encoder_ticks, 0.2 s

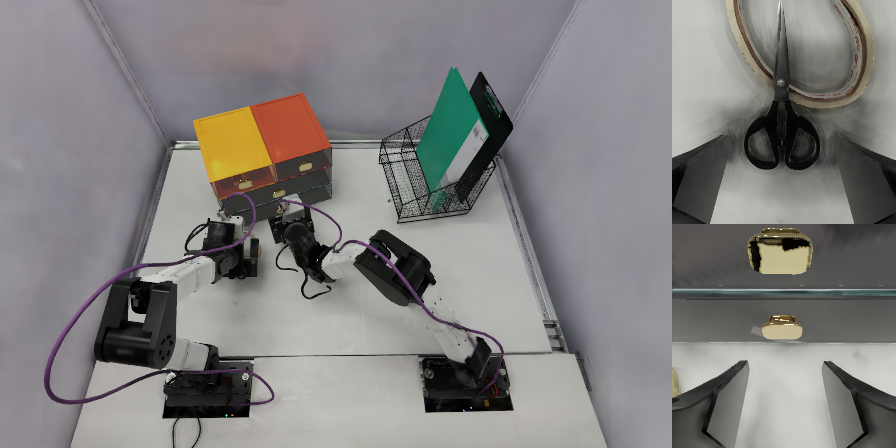R joints 54 138 82 43 33 6, 427 136 56, 92 35 -19, 36 -93 1, 62. L joints -8 83 34 -9 -4 -6, 289 275 20, 53 0 -85, -2 -100 -1, 84. Camera -162 9 970, 53 -1 -85, -2 -100 0
2662,3622,2982,2538,2421,2120,62,1952,2995,2430,1945,2002,1981,84

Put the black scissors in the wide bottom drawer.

2651,3649,3042,2509,2408,2117,62,1952,3009,2405,1996,2002,1988,84
